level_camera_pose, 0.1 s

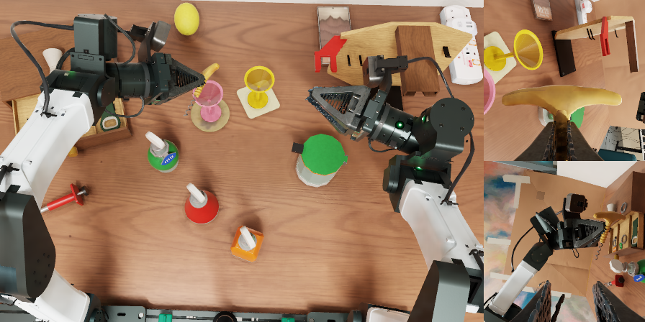R 121 588 307, -91 -2 41, 8 97 23, 29. L -77 661 379, 87 42 26, 47 -86 -18, 10. Camera 869, 0 95 32, 100 0 0
R530647327409498541508597523029 L481665345587542526547414482010

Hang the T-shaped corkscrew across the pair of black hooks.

R530647327409498541508597523030 L491657340594528517531407480000
